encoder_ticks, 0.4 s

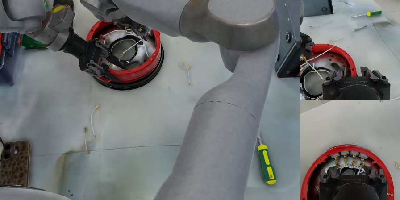R joints -166 -72 105 67 158 -4 69, 627 -129 55, 26 -18 -95, -51 -86 2, 72. L joints 158 70 -78 -69 -71 -6 41, 481 -92 71, -15 -70 -70, -98 20 0, 41. Camera 9 -194 904, 42 2 -91, 1 -100 -2
163,1232,3240,2810,3847,2002,2833,72,3849,2850,1157,1258,1239,1978,2511,41

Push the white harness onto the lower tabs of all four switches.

161,1230,3239,2807,3846,2002,2831,31,3848,2852,1163,1260,1237,1970,2506,0
